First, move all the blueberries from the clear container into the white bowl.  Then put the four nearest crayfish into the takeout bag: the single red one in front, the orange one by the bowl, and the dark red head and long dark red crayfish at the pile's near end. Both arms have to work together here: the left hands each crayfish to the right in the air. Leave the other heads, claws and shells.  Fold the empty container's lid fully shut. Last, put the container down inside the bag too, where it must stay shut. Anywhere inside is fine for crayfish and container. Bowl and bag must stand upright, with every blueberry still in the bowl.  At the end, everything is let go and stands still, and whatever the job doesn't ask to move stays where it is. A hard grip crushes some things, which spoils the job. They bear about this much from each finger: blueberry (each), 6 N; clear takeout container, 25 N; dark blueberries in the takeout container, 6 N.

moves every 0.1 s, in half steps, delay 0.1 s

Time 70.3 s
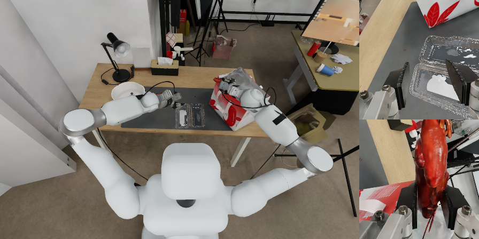C556 R567702461474545586534421551025e642684325 L511733443555562555539540417041e406652345

R611538539459530518490 L471584507533530527509e493532517
R601584529458522505490 L470584509534530525507e492538519
R593604524459518496490 L467584509533530522500
R576622515459510489490 L463584511533530522500
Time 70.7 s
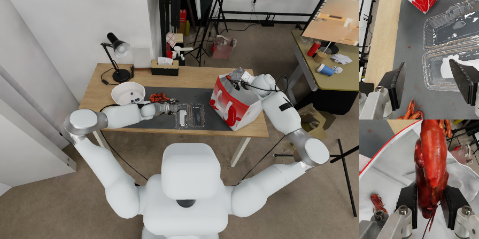C556 R587713467484568572550443565025e637680332 L506748445557557559509567426050e405658349

R567628511462504484490 L462582513532530524500
R558636507464500478490 L462584513532530524500
R553638504464498475490 L462582513532530524500e502546523
R545636501466496475490 L462576510527528521500e498548521
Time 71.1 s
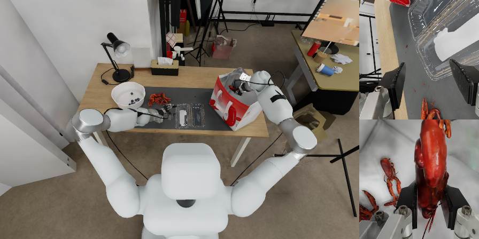C556 R598736469493584554546455577025e631678342 L501761448562552559484582445050e407663353

R545634501469494474490 L465564513523524516500
R534610499475494480490 L472546513515514513500
R527586499480496484490 L481532507510508509500
R523562501488498489490 L492512504507506504500
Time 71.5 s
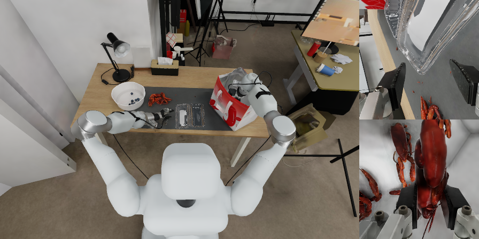C556 R605764469506595532533468589025e618681356 L495774449566549557465587466050e407671357

R517552504493500493490 L494508501
R514546507496500495490
R509546511
R510540509
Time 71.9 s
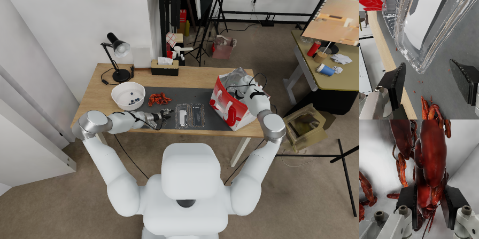C556 R607775470510596528531471591025e612685361 L494775450566549557463587468050e408672357

R509534508
R503518507
R501506503
hold
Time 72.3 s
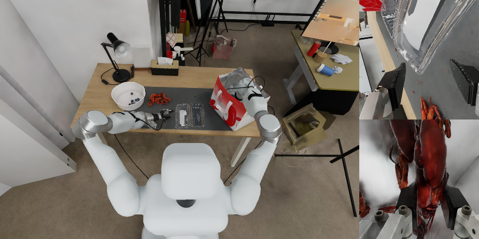C556 R608780471511596527531471591025e610689363 L494776449566549557463587468050e408672357

hold
hold
hold
R498498499500500500536
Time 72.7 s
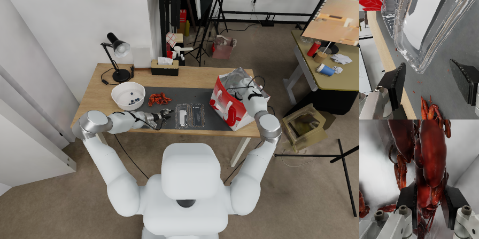C556 R608780471511596527531471590025e610689363 L494776450566549557463587468050e408672357

R498498499500500500536
R501498498500500500530
R503498499500502500512
R499484494
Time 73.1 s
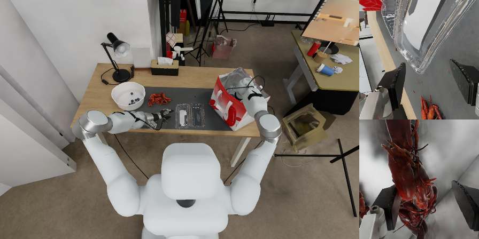C556 R608780471511596527531471590058e610688363 L494775450566549557463587468050e408672357

R497468491
R493438486
R492418480501502503500
R485396483503502507500
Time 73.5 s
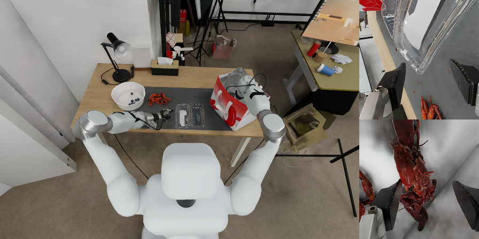C556 R607771469510596527532471590060e613684360 L494775450566549557463587468050e408672357

R484388484504504508500
R477372484508506510500
R475362480508506513500
R468358479511502512500
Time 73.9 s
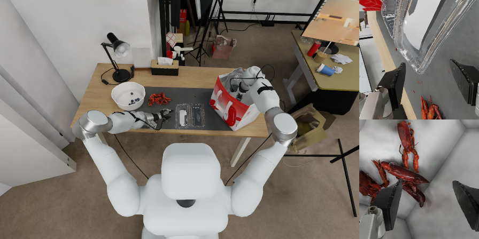C556 R603748465505595529537471588060e618673354 L494775450566549557463587468050e408672357

R467360478512500511500
R459364472515498510500
R455364470519496511500
R442376464526486508500
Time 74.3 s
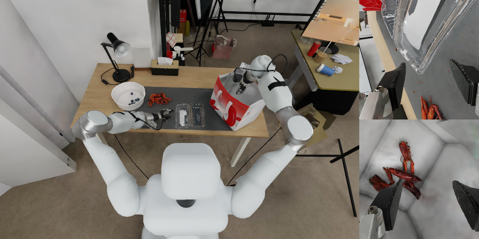C556 R597720460498592538540466585060e623664344 L494775450566549557463587468050e408672357

R431386459531480504500e544476428
R417422451536472500500e553500422
R410452447541466496500
R400504437536468497470
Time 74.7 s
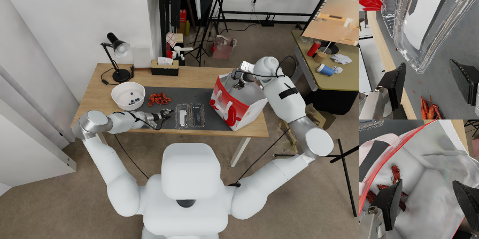C556 R583700453488580559529446579060e632663331 L494775450566549557463587468050e408672357

R390534433532470500470
R395578434518476502479
R403602440508482506494
R416618446501490506500
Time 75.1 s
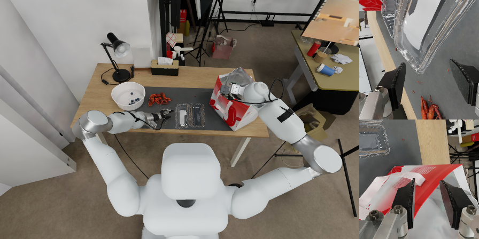C556 R563707441476567571517431571031e641674321 L494775450566549557463587468050e408672357

R426626448497494505500
R437632450497492501500
R446636451497492498500
R454640450498494496500
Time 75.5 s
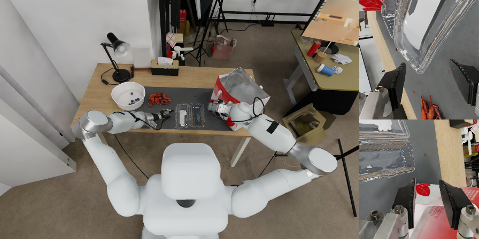C556 R550731433471565570515431571030e643681322 L494775450566549557463587468050e408672357

R460642449500492493500
R474646446500492486500
R484646448502490482500
R487630469501492484500
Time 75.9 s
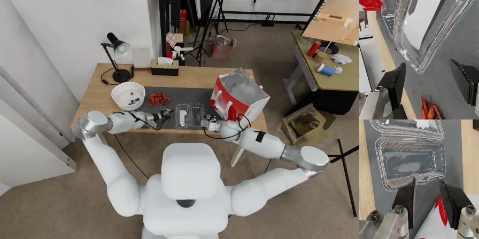C556 R544755426472565571509429569030e642687325 L494775450566549557463587468050e408672357

R489618488499494487500
R493578510501498491500
R498552518
R497520515
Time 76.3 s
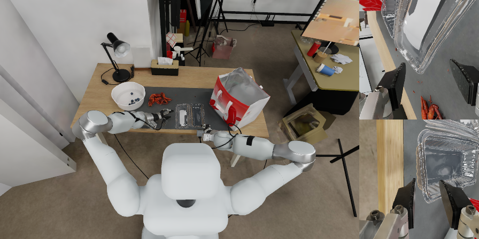C556 R541777423475566571499427568030e638692333 L494775450566549557463587468050e408672357

R501508506
hold
hold
R498506506
R497510512
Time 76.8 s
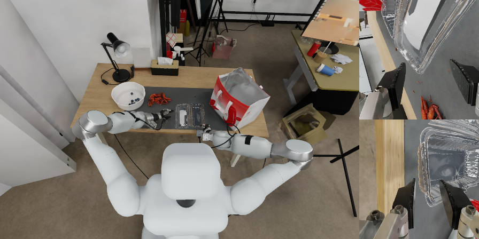C556 R541779425476566571499427568030e637693336 L494775450566549557463587468050e408672357

R495518518
R496522524
R498520521500498500500e484490523
R498514518e485484522
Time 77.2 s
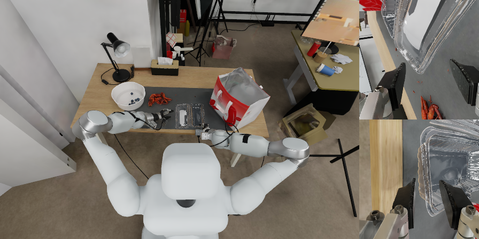C556 R540783428475566571499427568030e635694339 L494775450566549557463587468050e408672357

R502508511501500498494 L503502502
R502504504501500498494 L507504504
R501502498498500499488 L512508508
R500502500498500499488e493482507 L515508510498498499500
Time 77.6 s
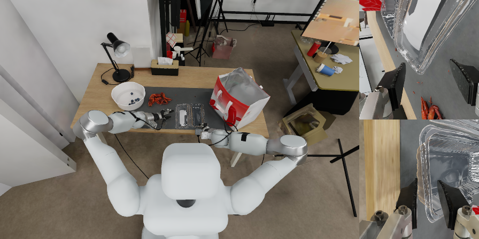C556 R540784430475566571499427568024e633692341 L495776450566549557463587468050e409672358

R502500501501500498488e492478509 L515508510
R502498501501500498490 L516508508
R501500498499500504492 L513508509
R500498500499500509494 L512506508
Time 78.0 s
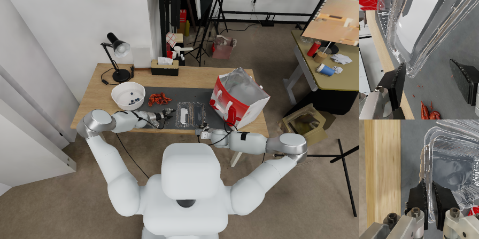C556 R540784430475566571499427568010e633690342 L498777452566549557464587467050e411674360

R504498501501500510495e504486493 L517504511
R504498501501500510495e504484493 L527502513
R506498502499502504495 L544500520
R505500503499502502504 L554498527
